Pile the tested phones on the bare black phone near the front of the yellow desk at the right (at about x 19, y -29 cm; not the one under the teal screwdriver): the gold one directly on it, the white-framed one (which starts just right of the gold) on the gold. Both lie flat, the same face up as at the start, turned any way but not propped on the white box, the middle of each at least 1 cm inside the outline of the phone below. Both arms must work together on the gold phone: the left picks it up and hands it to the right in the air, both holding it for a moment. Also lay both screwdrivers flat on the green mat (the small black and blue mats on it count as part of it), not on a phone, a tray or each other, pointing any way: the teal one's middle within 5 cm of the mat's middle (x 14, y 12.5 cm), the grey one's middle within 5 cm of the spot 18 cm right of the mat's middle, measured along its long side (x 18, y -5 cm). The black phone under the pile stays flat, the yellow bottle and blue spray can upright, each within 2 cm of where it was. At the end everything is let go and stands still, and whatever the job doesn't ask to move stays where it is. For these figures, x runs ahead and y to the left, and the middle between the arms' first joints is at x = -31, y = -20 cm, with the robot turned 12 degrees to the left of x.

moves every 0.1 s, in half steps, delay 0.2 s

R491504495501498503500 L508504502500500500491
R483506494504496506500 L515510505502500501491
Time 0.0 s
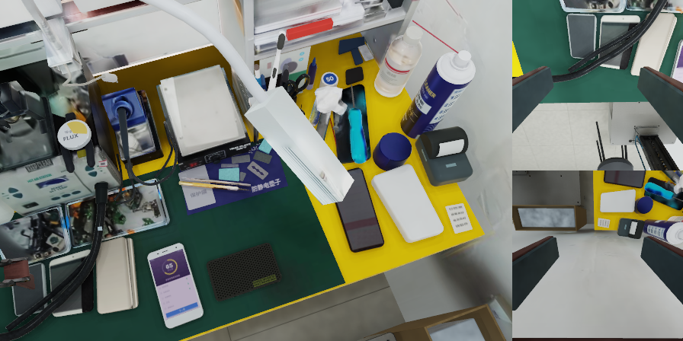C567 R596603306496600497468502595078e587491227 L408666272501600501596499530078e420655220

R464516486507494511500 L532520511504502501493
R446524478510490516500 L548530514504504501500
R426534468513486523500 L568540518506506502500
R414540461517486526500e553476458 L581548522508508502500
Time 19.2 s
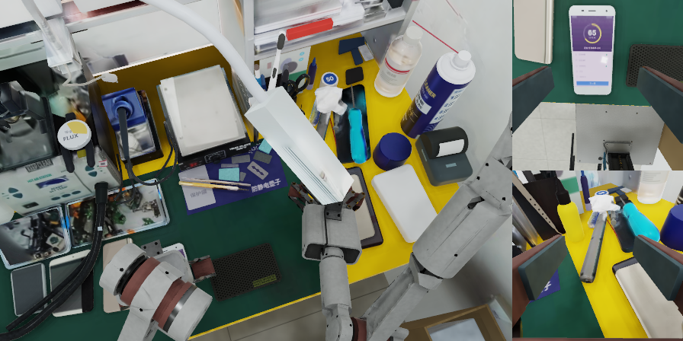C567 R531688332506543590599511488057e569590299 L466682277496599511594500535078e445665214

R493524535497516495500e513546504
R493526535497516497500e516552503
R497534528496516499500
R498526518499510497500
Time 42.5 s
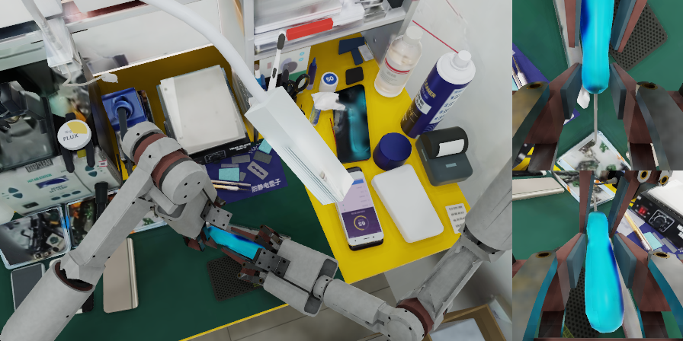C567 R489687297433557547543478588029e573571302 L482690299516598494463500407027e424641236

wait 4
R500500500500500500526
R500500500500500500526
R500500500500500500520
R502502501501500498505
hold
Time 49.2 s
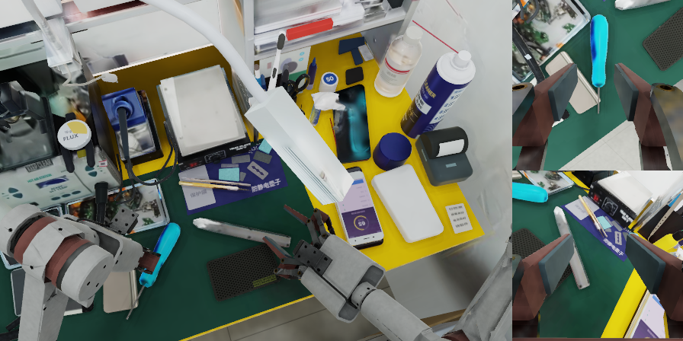C567 R508676301450558564555465576053e580568305 L453676288506599516592500460038e429659219

hold
hold
hold
hold
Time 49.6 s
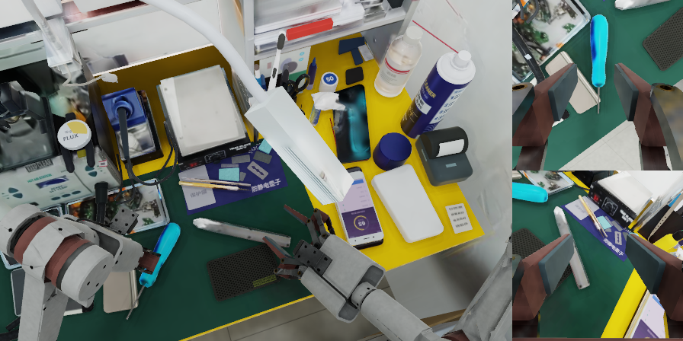C567 R508676301450558564555465576053e580568305 L453676288506599516592500460038e429659219

hold
hold
hold
hold
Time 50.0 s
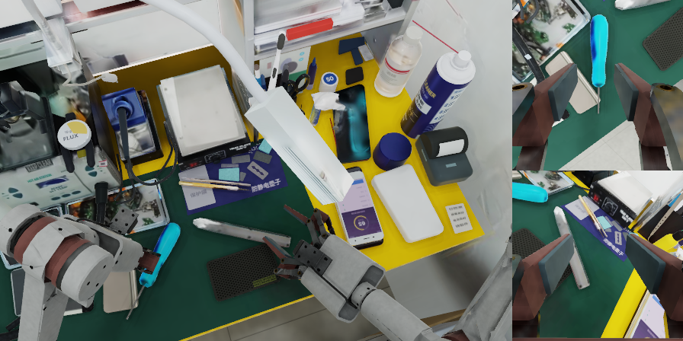C567 R508676301450558564555465576053e580568305 L453676288506599516592500460038e429659219

hold
hold
hold
hold
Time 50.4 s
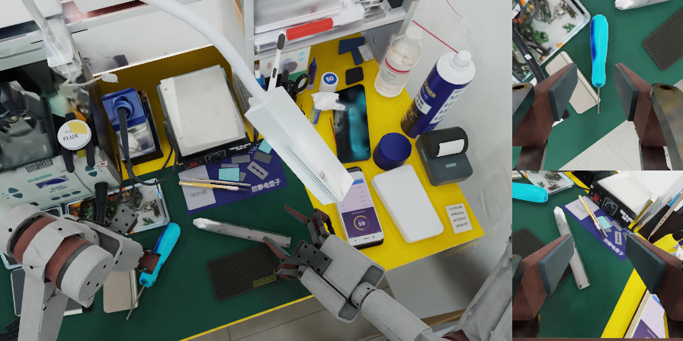C567 R508676301450558564555465576053e580568305 L453676288506599516592500460038e429659219

done
